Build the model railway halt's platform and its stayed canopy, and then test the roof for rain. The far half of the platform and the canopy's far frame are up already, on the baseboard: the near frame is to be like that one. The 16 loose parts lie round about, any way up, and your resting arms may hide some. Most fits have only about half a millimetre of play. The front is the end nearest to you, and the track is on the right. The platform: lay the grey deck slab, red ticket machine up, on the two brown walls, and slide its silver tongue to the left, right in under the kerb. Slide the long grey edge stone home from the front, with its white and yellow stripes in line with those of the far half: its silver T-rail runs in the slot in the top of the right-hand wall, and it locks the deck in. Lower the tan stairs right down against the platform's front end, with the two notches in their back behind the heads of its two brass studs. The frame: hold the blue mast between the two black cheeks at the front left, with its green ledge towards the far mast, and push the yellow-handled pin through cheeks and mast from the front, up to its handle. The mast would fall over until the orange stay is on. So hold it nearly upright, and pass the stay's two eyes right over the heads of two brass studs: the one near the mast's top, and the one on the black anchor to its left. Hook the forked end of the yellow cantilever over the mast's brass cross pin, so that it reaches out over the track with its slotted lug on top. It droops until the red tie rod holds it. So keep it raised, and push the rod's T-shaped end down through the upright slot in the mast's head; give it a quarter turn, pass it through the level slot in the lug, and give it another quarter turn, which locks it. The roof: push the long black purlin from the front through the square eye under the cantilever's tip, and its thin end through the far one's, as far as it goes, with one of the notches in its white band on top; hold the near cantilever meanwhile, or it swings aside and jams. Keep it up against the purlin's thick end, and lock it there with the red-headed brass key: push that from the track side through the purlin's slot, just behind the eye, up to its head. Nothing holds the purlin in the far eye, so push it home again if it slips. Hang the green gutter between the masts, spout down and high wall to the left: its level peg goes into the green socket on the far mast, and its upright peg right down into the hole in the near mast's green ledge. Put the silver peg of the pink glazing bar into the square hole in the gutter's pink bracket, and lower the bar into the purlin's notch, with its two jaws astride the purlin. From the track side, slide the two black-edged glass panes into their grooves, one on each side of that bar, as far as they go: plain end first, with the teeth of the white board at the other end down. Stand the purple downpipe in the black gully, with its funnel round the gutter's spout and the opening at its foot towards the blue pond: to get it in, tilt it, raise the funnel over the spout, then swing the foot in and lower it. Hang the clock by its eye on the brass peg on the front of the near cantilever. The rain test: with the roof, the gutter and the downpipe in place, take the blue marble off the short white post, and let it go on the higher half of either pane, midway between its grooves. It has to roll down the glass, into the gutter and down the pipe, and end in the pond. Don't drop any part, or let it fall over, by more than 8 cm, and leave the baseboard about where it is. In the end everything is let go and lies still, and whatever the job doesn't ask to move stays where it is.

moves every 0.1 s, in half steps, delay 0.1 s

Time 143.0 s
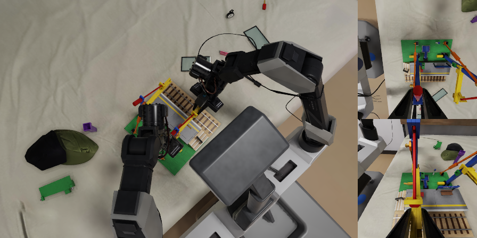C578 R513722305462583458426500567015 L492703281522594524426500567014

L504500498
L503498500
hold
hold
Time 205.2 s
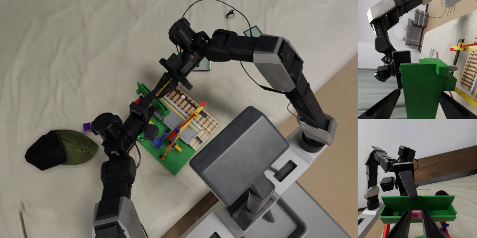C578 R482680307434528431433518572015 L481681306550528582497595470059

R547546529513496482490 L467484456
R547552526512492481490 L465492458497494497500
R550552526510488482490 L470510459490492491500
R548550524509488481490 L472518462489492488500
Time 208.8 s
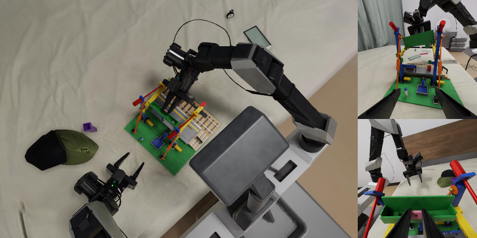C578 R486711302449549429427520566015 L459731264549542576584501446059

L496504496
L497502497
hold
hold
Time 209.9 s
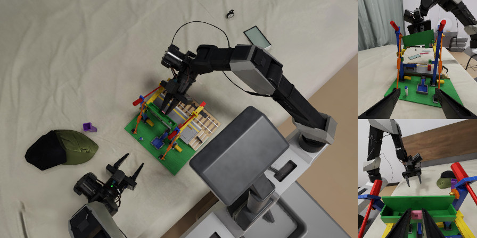C578 R484712301448549430427518566016 L459732263548543577585500447059

R495532488
R497532492
R498532496
R500524497500500500490
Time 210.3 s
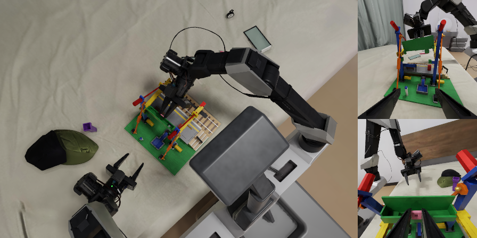C578 R483716299448548429427518566016 L459732263548543577585500447059

R501520499503500503490
R501520499504500504490
R501516501504500504490
R501514501
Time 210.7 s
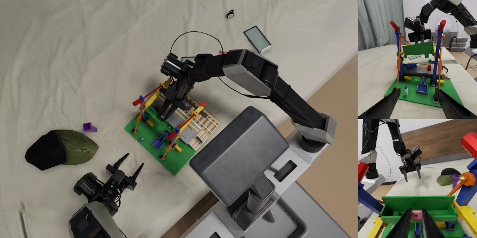C578 R483721299448549430427517566016 L459732263548543577585500447059

R501514501504500504490
R501516501504500504490
R501512501
R500506503
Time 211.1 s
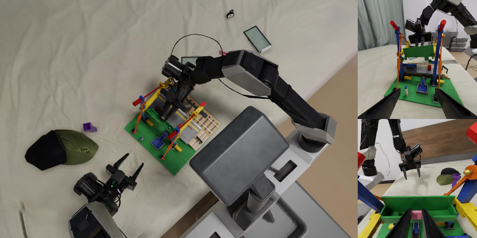C578 R483723299447549431427513567016 L459732263548543577585500447059

R500504503
R501504501
R501504501
hold
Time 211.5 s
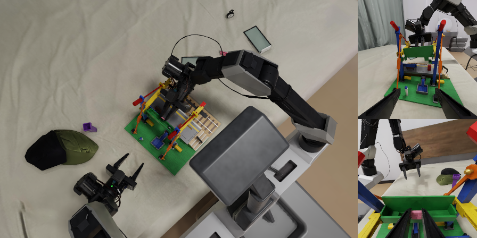C578 R483724299447549431426513566016 L459732263548543577585500447059

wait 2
R499504501
R499506501500498497490
R497504503
R497506506
R496504507
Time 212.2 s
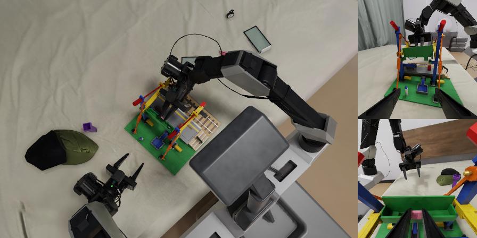C578 R482723299447549431426513566016 L459732263548543577585500447059

R495504509500500500490
R497502506
hold
hold
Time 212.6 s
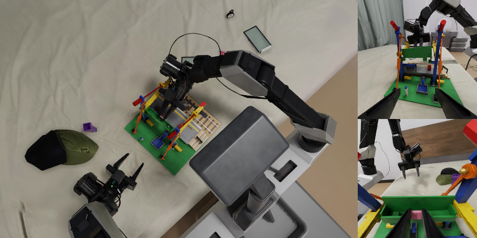C578 R482724300447550431426513566016 L459732263548543577585500447059

hold
R499502501503500503490
R496502502504500504490
R496502502506500505490
R497502500507500507490
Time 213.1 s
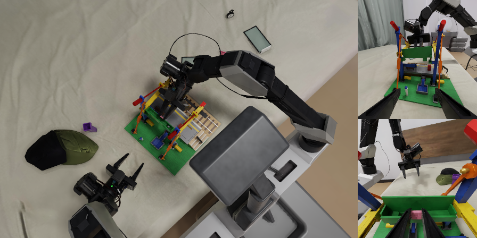C578 R482724300447550431425511565016 L459732263548543577585500447059

R499504499509502508490
R500506497509502511490
R499502499507500507490
hold
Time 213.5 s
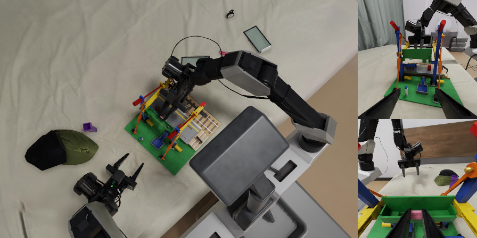C578 R482726300444550434425504566016 L459732263548543577585500447059

hold
hold
hold
R501502499504500504490
R501504499505500507490
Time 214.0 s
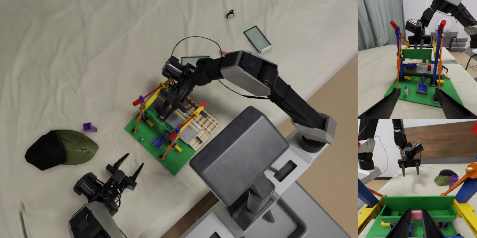C578 R482726300444551434425503566016 L459732263548543577585500447059

R501506499505502507490
R503506497505500507490
R503504497
hold
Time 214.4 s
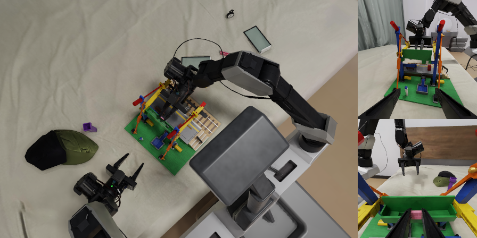C578 R482726300442550436425498566016 L459732263548543577585500447059

hold
hold
R501502499503500500514
R500502500503500500510
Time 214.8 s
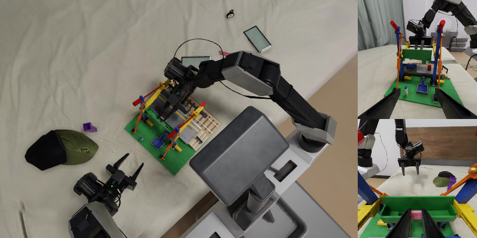C578 R482727300441551437425496566017 L459732263548543577585500447059

R501500499499500499507
hold
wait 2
R518484519 L511490499492492490500
R536470538 L524480497485486481500
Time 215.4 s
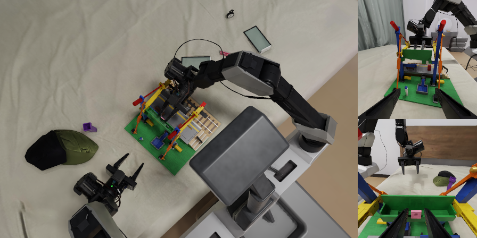C578 R483727300442550436425497566025 L459732263548543577586495449059

R529474537 L523482499492492488500
R530470541 L523478502494492489500
R542468540500502497500 L528478501486486482500
R533478535501504496500 L526482501491492489500
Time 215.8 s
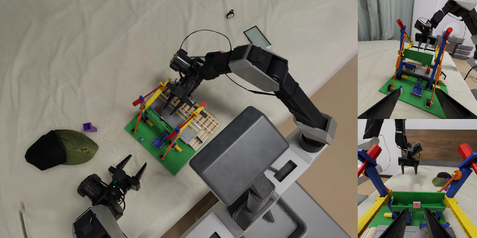C578 R489721307442551436425497566025 L463729262546545577589479460059

R535486542504512490500 L526478504492494490500
R548496546503518481500 L527478503488488484500
R548498546503518481500 L530478503492490488500
R548498548505520483500 L531478504491490489500
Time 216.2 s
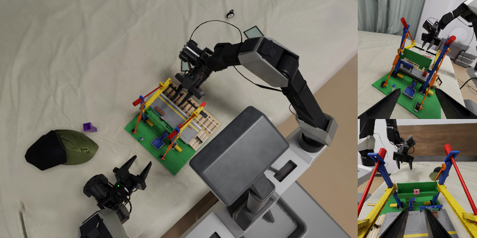C578 R496720315441557443431501573025 L468725263544546577589468468059

R554504551506522478500 L536478505488488484500
R548504543503518481500 L532478507492492488500
R546506544503518481500 L533478508492492488500
R554514548506520478500 L537478509488488484500
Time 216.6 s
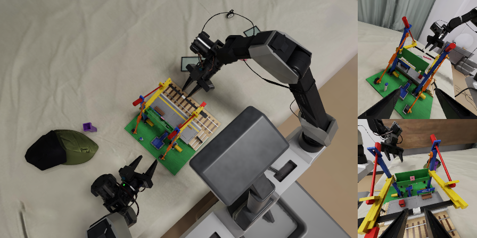C578 R505721323442566452441507581025 L473722263542548577587455480059

R548512543503518481500 L536478508492492488500
R548514543503518481500 L539476511492494488494
R552520547505520480500 L542478511488490484494
R549520541503518481500 L539478511491492486500
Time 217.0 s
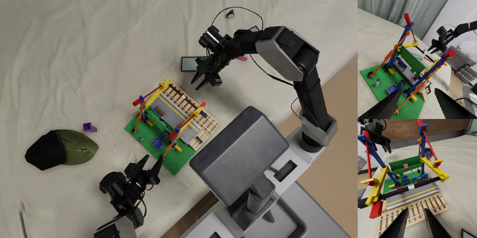C578 R514725332446575462453510588025 L479719265541550576582444493054

R549520541503518481500 L542476513492492488500
R553524545503520479500 L545476516489488485500
R549524541503518481500 L543476515492492485500
R549526541503518481506 L545476516492492485494
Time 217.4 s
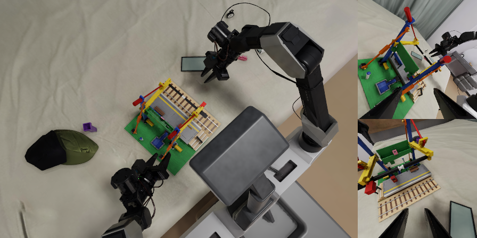C578 R523729341451582471466512593025 L487716268540552575576435504054

R553530543503520479506 L546476517489490485494
R550528540502518480500 L548476516492494488500
R552530541502518480500 L549474520492492485500
R553536545503520479500 L552476523489488482500
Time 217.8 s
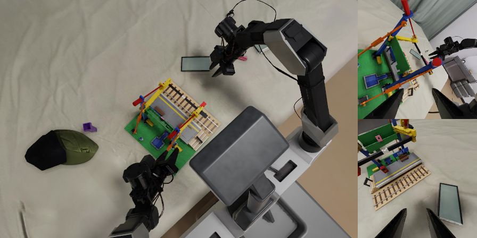C578 R530733348457588479477512597030 L493713270539554574569429515048

R549532541502520480500 L551478519491492486500
R550532540502518480500 L553478518491494486494
R553534543503520479500 L556478521489490482494
R550532540503520481500 L554478521492492485500
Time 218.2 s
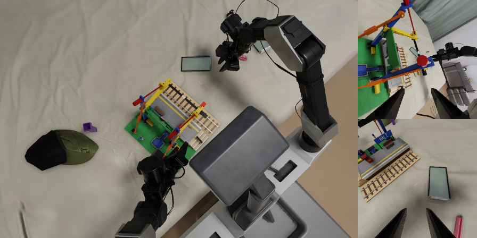C578 R539739357467594487491511599030 L502709274539556573558423528044

R550532540502518480500 L558482522489492485500
R552532547503520479500 L559480527488490484500
R549532541503518481500 L558480525491492486500
R552532538500518482500 L559482524489492485500
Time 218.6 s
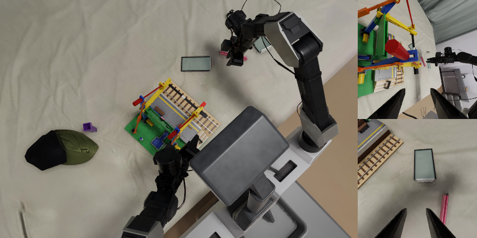C578 R548744365478597494505507600030 L511706279539557572546420539043

R553532543502520480500 L565482526486490482500
R550528540503518481500 L561482525489492485500
R553530537502518480500 L564484528489492485500
R552528538502520480500 L564484528489490485500
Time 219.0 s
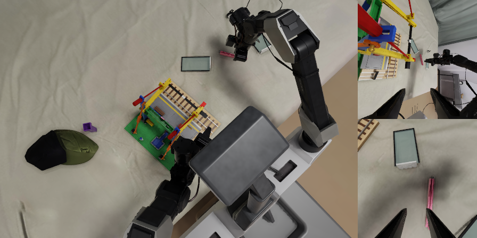C578 R558750375491600500519502598030 L522702285539559570531420551043

R550526537502518483500 L562484526491492486500
R532518518499510489500 L542492513494498492500
R516508503497504495500 L532494512495498493500
R505502497 L530494514494496492500
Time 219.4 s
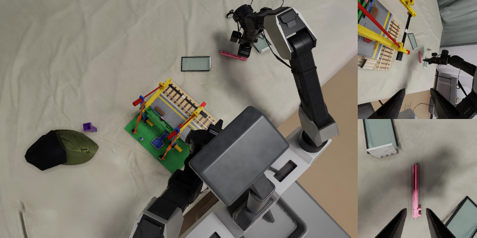C578 R564753380499600502527498596030 L530700289540560569523420556043

R504500498 L532492515495496493500
R505502497 L528494511496496496500
R504502496 L525496509497498497500
R503502497 L522494506497498497500
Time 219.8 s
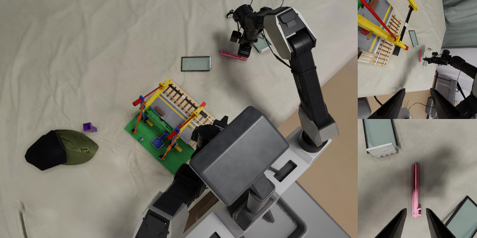C578 R564753380499600501527499596030 L535698292541561568517421559043

L519496506497498497500
L519494506498498496500
L517496508498498496500
L514496505
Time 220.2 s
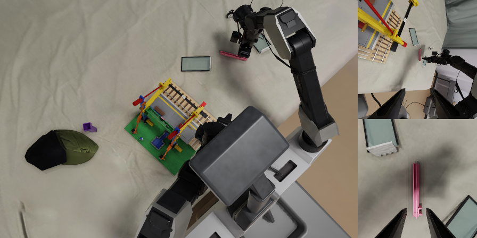C578 R565753379499600501527499596030 L538698293541561568514422561043

L509498502
L506498500
L504498498
L504498498
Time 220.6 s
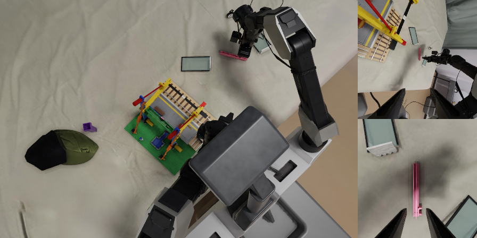C578 R565753379499600501527499596030 L539698293541561568514422561043

L504498498
hold
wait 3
R499518499
R497532497
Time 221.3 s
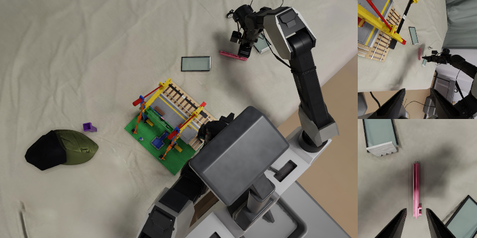C578 R565754379499600501527500596030 L539697293541561568514422561043

R496538499
R494534500501502501500
R493526502
R495520503
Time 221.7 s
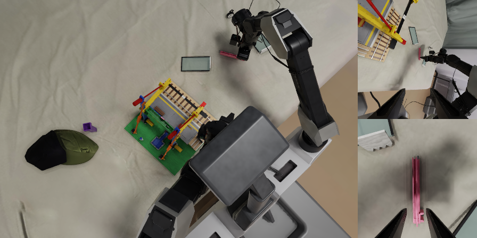C578 R565760379500600500529500596030 L539697293541561568514422561043

R495516503
R495514503
R495516503
R495518503
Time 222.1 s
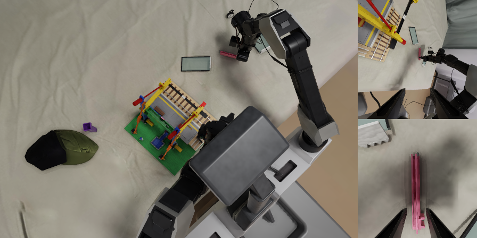C578 R565762379500600500529500596030 L539697293541561568514422561043

R493514502
R493508502501498501470
R493504505501498501470
R493502505503500503484
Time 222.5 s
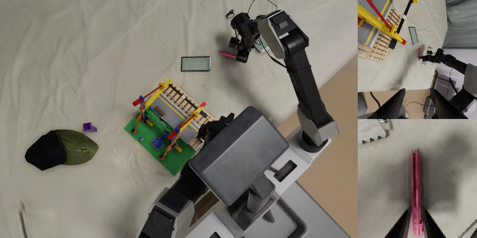C578 R565764379500600500529500596012 L539697293541561568514422561043

R496502502501500501489
R495500503503498500489
R495500503501498501489
R496502502
hold
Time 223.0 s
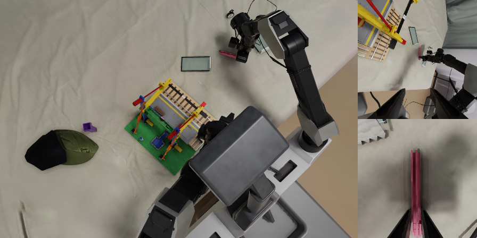C578 R565764379500600500528500596013 L539697293541561568514422561043

hold
R497500503
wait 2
R497472497 L508512515499498499500
R497442495 L514526529
R498438493 L514530529
R493438472495496506490 L506524514
R493446445488492508490 L497510506
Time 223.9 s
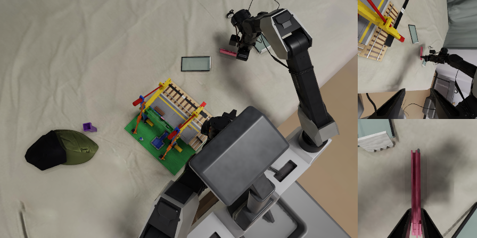C578 R563757378497600500527500596013 L542702297541562567513423562043

R495448428483492507490 L496502504
R491446430483492507490 L496500504
R492446431485492505490 L495500503
R492448431485492505490 L495500503
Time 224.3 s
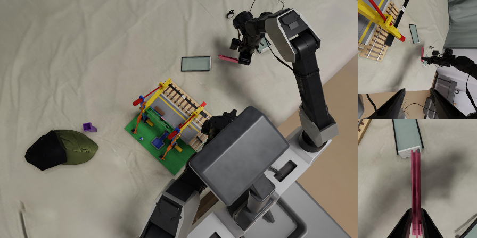C578 R561749365492599489521512597013 L542702297541561567513423562043

R493448430483492507490
R492448431483492507490
R494448432485492505490
R493448430483490504490
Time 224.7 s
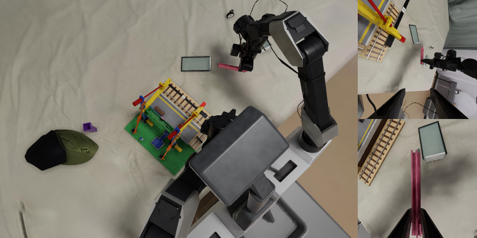C578 R559742354489597480515522597013 L541702297541561567513423562042

R493448430483492504490
R493448430483492504490
R495448428483492504490
R493448430483492504490
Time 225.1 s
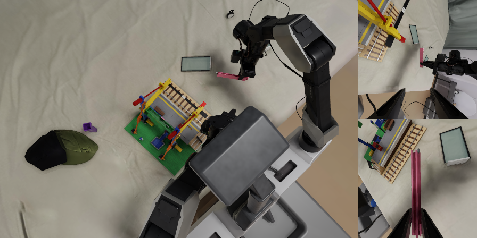C578 R556733340486594468507533594013 L541702297541561567513423562042

R495450431483492504490
R495450431483492504490
R496450429483494501490
R496448429483492501490
